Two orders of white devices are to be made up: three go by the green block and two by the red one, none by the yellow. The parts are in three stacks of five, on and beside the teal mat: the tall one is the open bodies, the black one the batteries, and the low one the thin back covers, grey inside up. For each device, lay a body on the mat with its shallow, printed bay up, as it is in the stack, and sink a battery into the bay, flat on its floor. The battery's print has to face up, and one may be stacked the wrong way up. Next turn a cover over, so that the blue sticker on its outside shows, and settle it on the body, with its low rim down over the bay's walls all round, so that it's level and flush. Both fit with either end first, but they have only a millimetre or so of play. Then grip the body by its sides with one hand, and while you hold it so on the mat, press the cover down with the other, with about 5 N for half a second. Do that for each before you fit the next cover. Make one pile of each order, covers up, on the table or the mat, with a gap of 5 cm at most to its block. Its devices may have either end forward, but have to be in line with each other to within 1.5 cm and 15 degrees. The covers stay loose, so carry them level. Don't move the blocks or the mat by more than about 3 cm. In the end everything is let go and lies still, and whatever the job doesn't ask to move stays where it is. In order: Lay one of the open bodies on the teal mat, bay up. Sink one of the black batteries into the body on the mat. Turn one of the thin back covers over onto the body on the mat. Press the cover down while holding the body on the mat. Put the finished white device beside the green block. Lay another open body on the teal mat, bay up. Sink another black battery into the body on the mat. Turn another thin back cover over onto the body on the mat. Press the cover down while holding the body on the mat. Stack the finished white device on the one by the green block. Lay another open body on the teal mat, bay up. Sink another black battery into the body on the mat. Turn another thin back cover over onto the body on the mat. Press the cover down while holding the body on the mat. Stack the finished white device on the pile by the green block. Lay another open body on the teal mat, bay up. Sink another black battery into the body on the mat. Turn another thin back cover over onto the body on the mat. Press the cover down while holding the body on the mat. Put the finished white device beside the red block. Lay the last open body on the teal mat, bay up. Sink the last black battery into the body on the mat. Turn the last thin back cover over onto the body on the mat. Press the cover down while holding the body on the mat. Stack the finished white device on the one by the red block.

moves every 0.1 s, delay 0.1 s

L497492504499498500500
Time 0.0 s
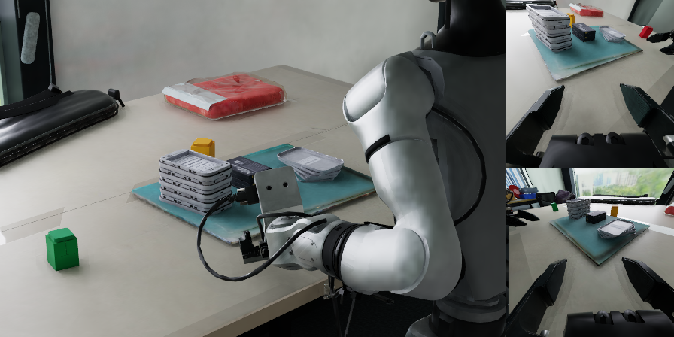C521 R553631579403524494495505600082e616608540 L508631527493533594598484513082e536603451

L493484508498496500500
L485480518497490501493
L479481525495486501493
L484489520495488500500
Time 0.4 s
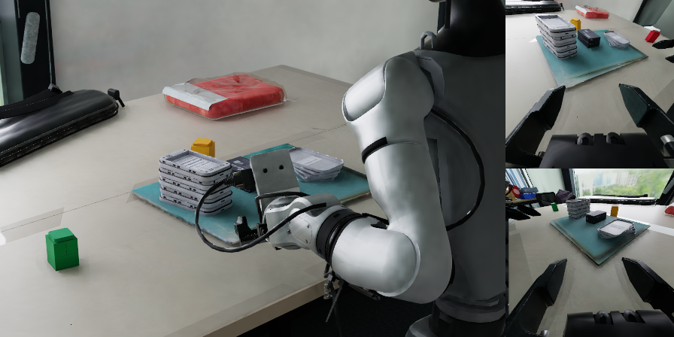C521 R553631579403524494495505600082e616608540 L504626532486535592597486520077e534605453

L485493519493488498500
L481494521492485498500
L482493522493487499500e475520544
L482497520491486499500e478515549
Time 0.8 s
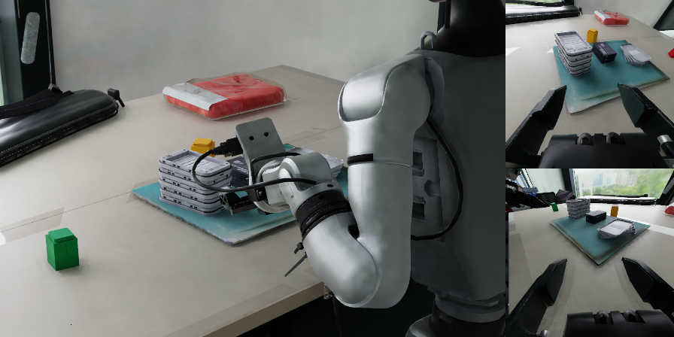C521 R553631579403524494495505600082e616608540 L497621542470539587592487537075e526614467

L480497522491485499500
L481497522492486499500
L480499520490486500500
L478497521490486500500
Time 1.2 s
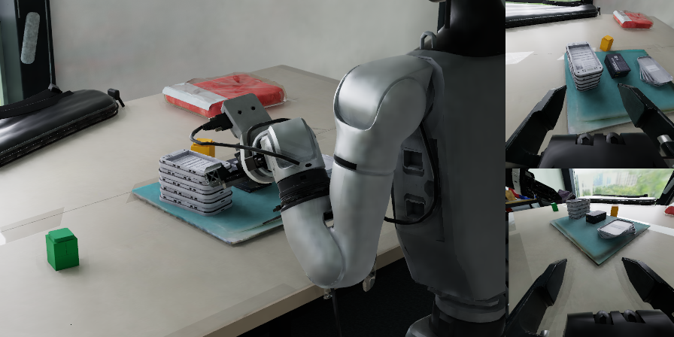C521 R553631579403524494495505600082e616608540 L490618551456545578584490553075e520618487

L479496521492486500500
L481499517492488500500
L486498516494490500500
L486496514495491501500
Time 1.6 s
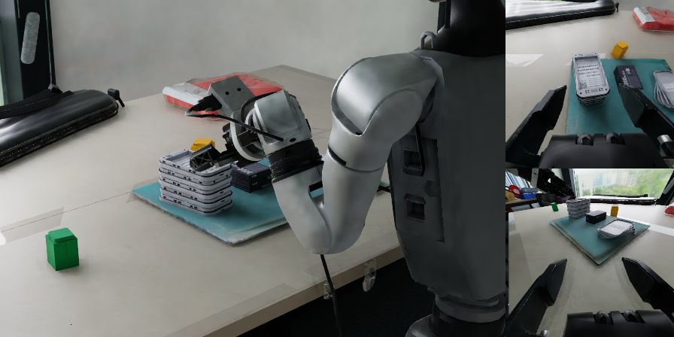C521 R553631579403524494495505600082e616608540 L483616559445551566575494566075e518615503

L489496512496493501500
L491496511497495501500
L493495509499496501500
L494496508499496501500
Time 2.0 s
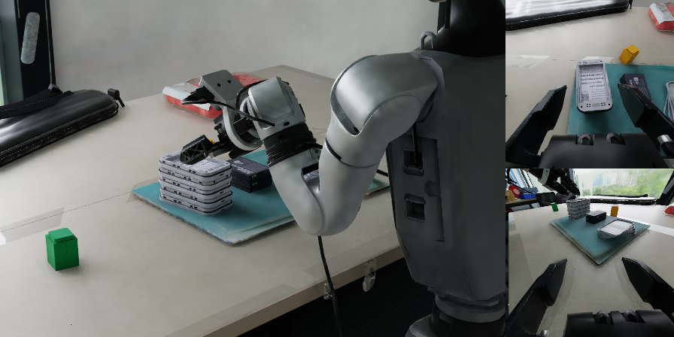C521 R553631579403524494495505600082e616608540 L479616562440554559569498572075e517612509

L495497509499497502500e491496502
L495497510499497502500e490496501
L498497513501499501500
L500496512
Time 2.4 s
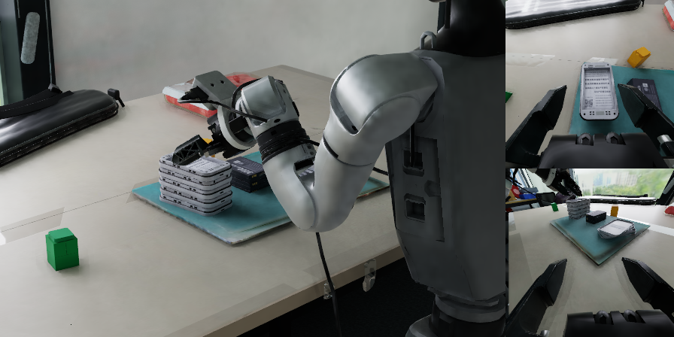C521 R553631579403524494495505600082e616608540 L476617563436556553564501577075e516611509

L500495508
L501493506
L501492505
L501493505
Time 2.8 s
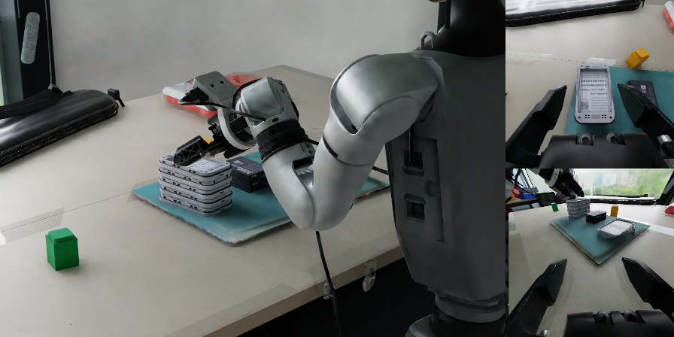C521 R553631579403524494495505600082e616608540 L476618564436556553563500578075e515611510

L501493505
L501495504
L500497502
hold
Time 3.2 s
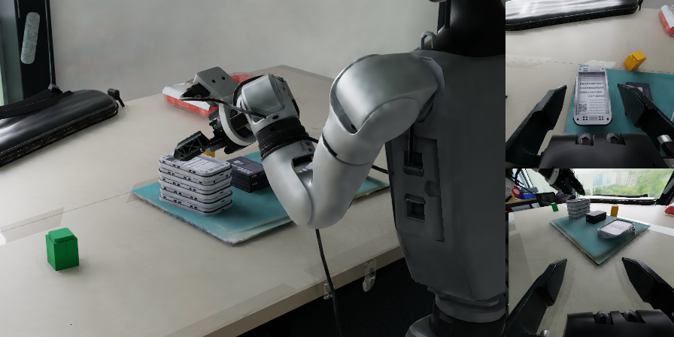C521 R553631579403524494495505600082e616608540 L476616566436554554564500577075e515611510

hold
hold
L499506501498501498500
L497512502497502497500
L498517502498502497500
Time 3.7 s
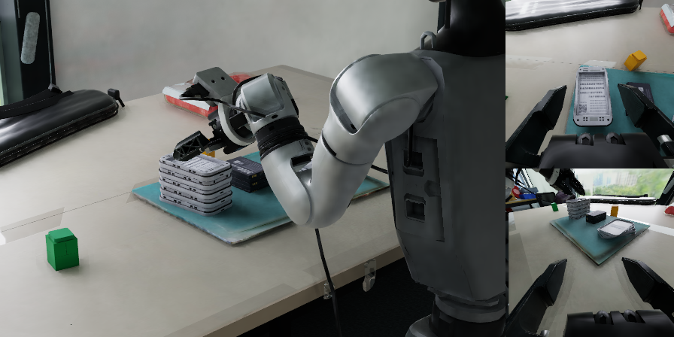C521 R553631579403524494495505600082e616608540 L476617566436556553564501577075e515611510

L499518501
L500513501
L499507500
L499503500
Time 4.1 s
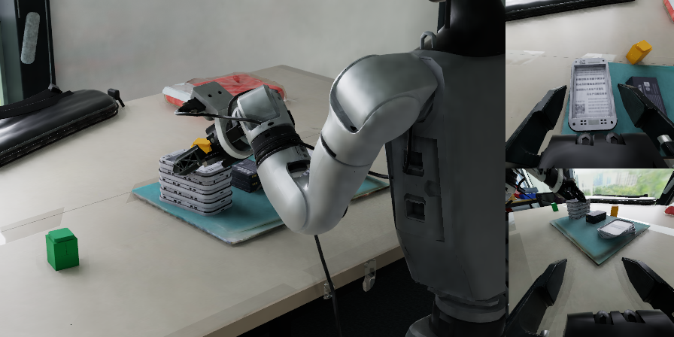C521 R553631579403524494495505600082e616608540 L476622566439558554566499575075e514611507

L498502498
L498501498500499501474
L498501498500499501474
L498500498500499501485
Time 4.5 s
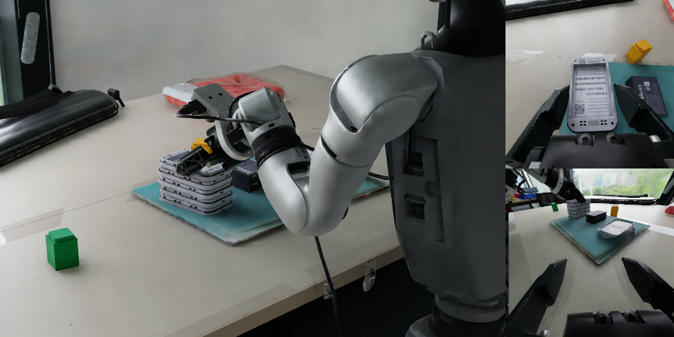C521 R553631579403524494495505600082e616608540 L476623567439557555566499575062e514612507

L498500498500499500490
L498500498500499500490
L499500499500499500490
L499496499
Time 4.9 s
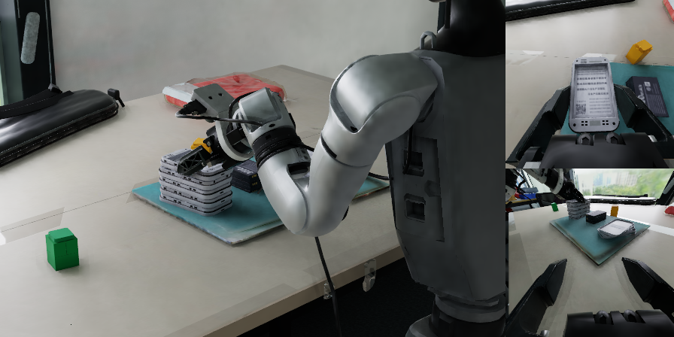C521 R553631579403524494495505600082e616608540 L476623566439557555566499575060e514612507

L500493499
L508489501500501500490e499498504
L517487502e504499506
L529491504501505499490
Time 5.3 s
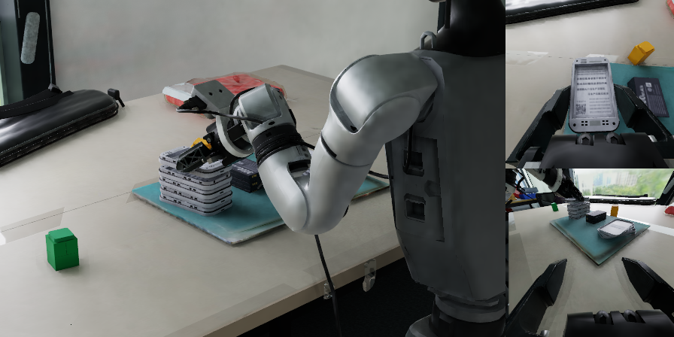C521 R553631579403524494495505600082e616608540 L476621565437557552565501576060e514612508

L535495504501506500490
Re500500500 L525498503501505500490e510504499
Re500500500 L512498503501503500490e500501498
L518499503501504500490
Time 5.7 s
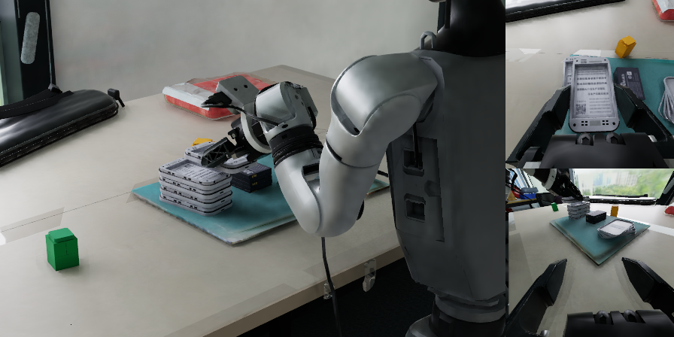C521 R553631579403524494495505600082e616608540 L485620566439557555568501574060e518613508

Re500500500 L517500503501503499490e504502498
Re500500500 L513499503e500501498
Re500500500 L505498504e494499498
L517500504501503499490
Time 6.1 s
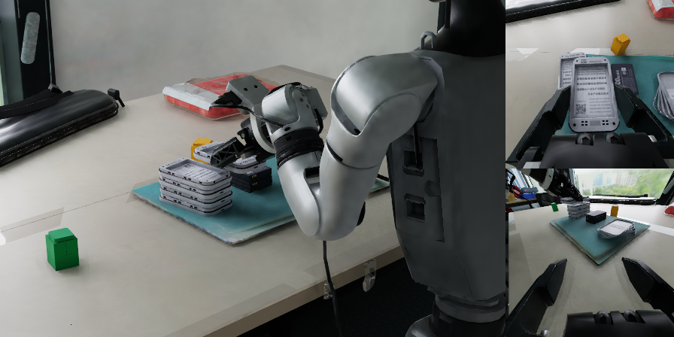C521 R553631579403524494495505600082e616608540 L488620566440557556569501573060e519613507

Re500500500 L517501503500503499490e504501499
Re500500500 L512500503e500501499
L518499503501503499490
Re500500500 L516500503501503499490e503501499
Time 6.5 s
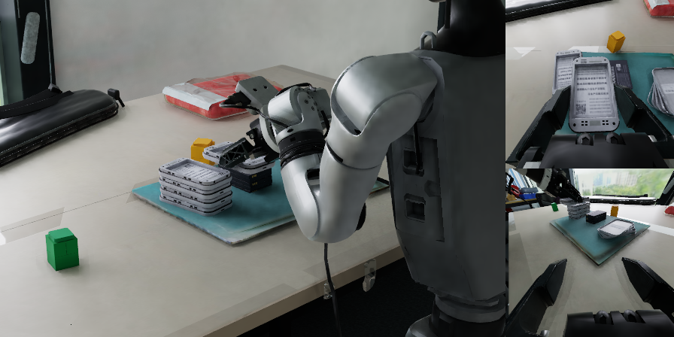C521 R553631579403524494495505600082e616608540 L492620566441557557570502571060e519614506

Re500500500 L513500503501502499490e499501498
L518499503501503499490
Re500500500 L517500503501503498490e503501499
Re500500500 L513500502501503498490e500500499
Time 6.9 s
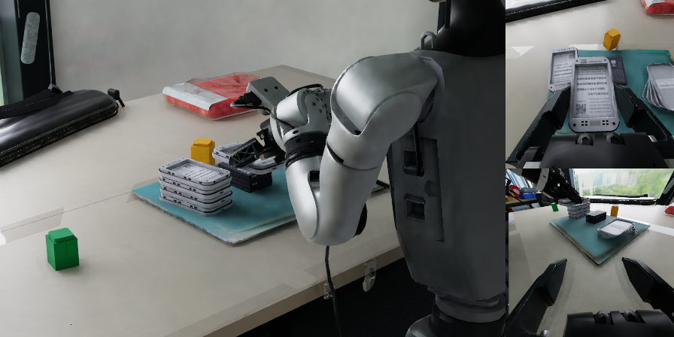C521 R553631579403524494495505600082e616608540 L496620566441557558571502570058e519614505

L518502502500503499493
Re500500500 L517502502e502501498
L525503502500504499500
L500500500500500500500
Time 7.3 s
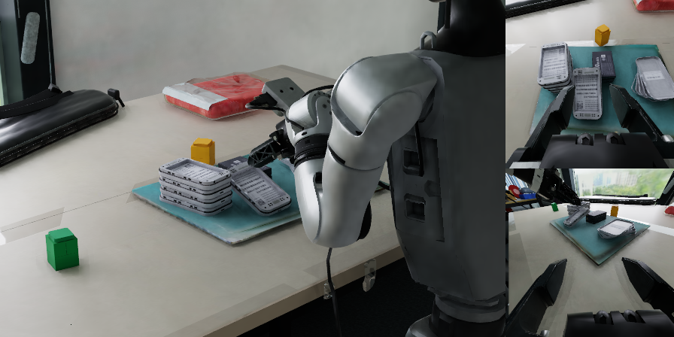C521 R553631579403524494495505600082e616608540 L502621566443557559573502568049e520615505

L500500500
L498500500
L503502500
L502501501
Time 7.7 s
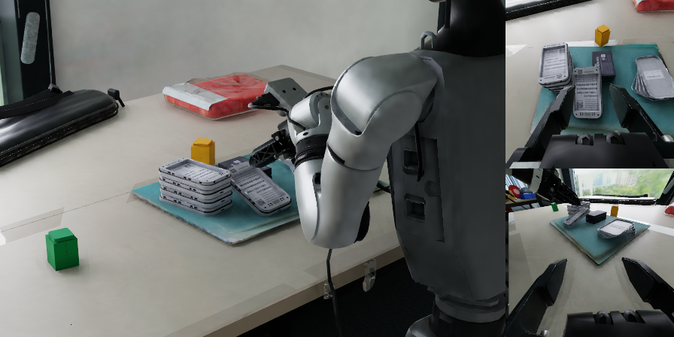C521 R553631579403524494495505600082e616608540 L502621566442556559573502568049e520615505

L502501501
L502504500503501500526
L501507499506502501526
L499509498511502504514
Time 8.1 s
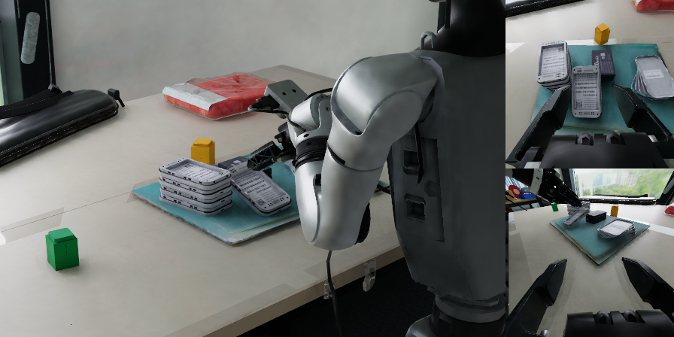C521 R553631579403524494495505600082e616608540 L502621566443557560573501568060e520615504

L498510498516502506500
L499512498518502506500
L499512499519503506500
L499513501513502504500
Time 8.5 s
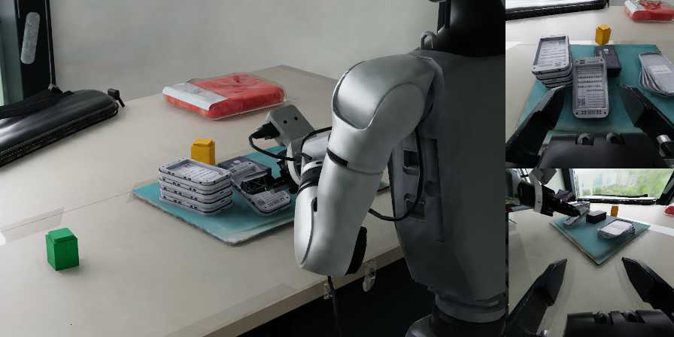C521 R553631579403524494495505600082e616608540 L501628564442543569575495566074e518617490

L499513502507501503500
L500512502503500501500
L499510500
L499506499
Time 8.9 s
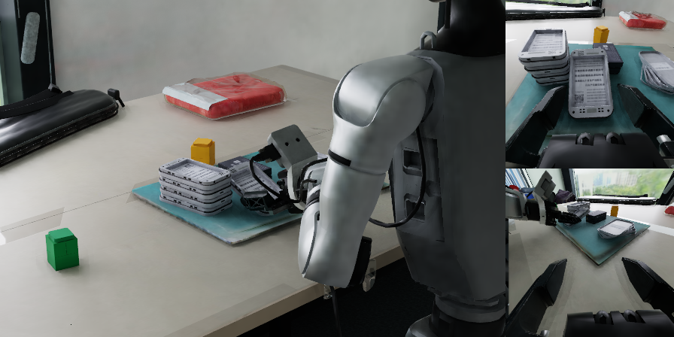C521 R553631579403524494495505600082e616608540 L501632564442535573576492564074e518617485

L499503500
hold
L499501499500499500474
L500500499500499500474
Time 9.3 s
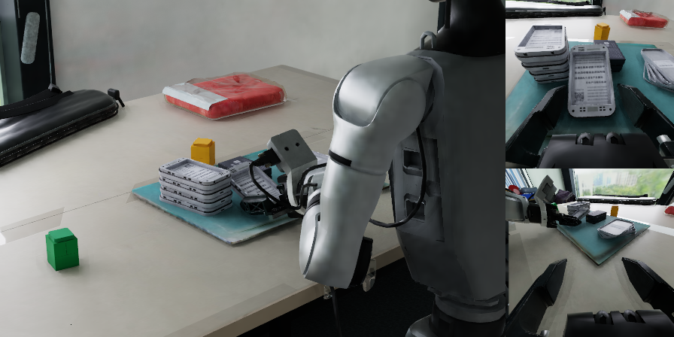C521 R553631579403524494495505600082e616608540 L501634564442535573576492564069e519618485

L500500499500499500486
L499499500500500500490
L499499500500500501490
L499500500500500500490
L500497500
L501495500
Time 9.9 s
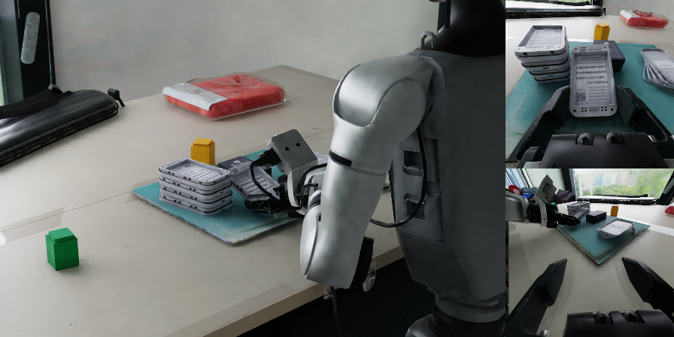C521 R553631579403524494495505600082e616608540 L501634564442535573576492565060e519618485

L504494500
L506494500
L508495500
L509496499
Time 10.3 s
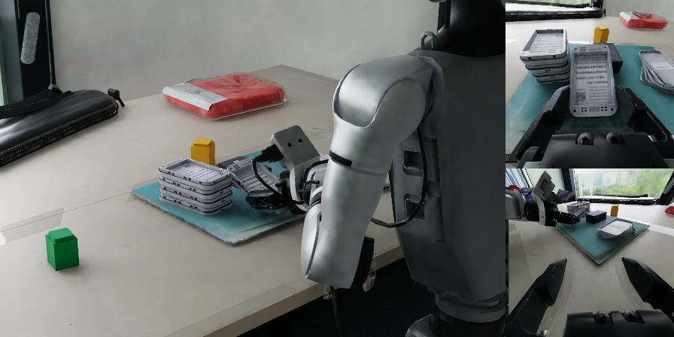C521 R553631579403524494495505600082e616608540 L502632564441535573576493565060e519618485

L507498499
L504499500e506501500
L502499501
hold
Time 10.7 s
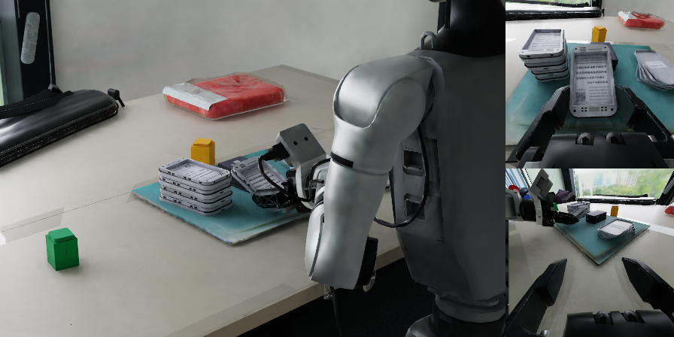C521 R553631579403524494495505600082e616608540 L504631564441535573576492565060e520618485

hold
hold
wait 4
L509500500499501501490
L518501500497501500490
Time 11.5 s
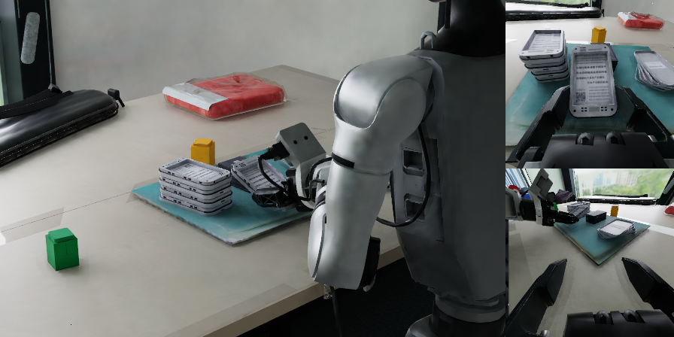C521 R553631579403524494495505600082e616608540 L504631564441535573576492565060e521618485

L523503499493502498490
L524506499488502496490
L518509499484501493490
Re500500500 L512508499488502494490e505500513
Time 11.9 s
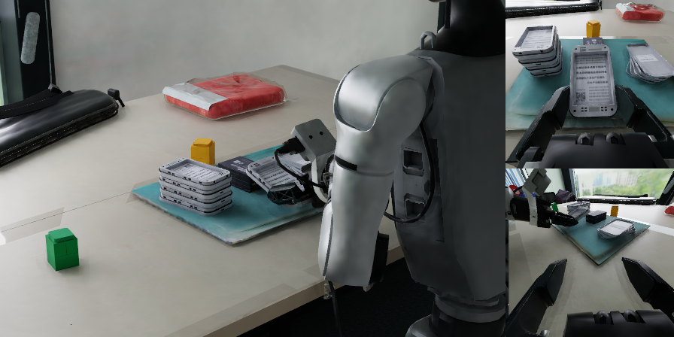C521 R553631579403524494495505600082e616608540 L510631564443542570576496565060e524619489

L505509498487501494490
Re500500500 L503507498491501496490e499499509
Re500500500 L504505499494501497490e496499507
L503508498492500496490
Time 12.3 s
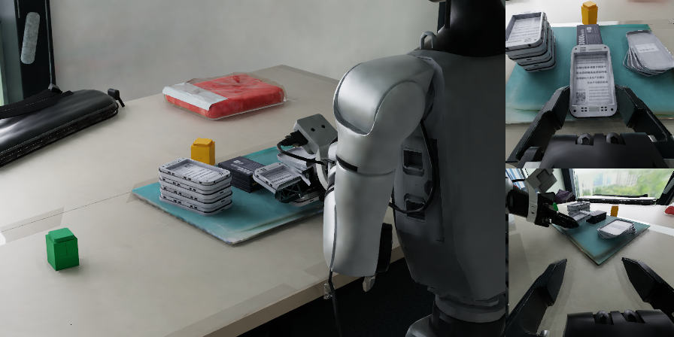C521 R553631579403524494495505600082e616608540 L512632564446553565576499565060e526619494

Re500500500 L504507499493500496490e498499507
Re500500500 L504506499495501496490e496499505
L503507499493501496490
Re500500500 L504506500494501496490e498498507
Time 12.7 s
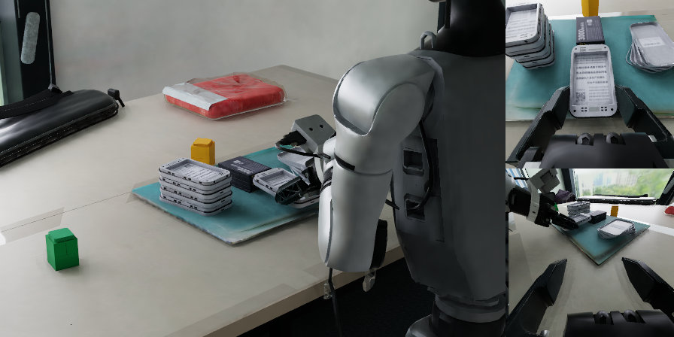C521 R553631579403524494495505600082e616608540 L512633564447558562576500565060e525618496

L504508500493501495490
L502509499493501496490
L502509499495500497490
L503508499497501498490
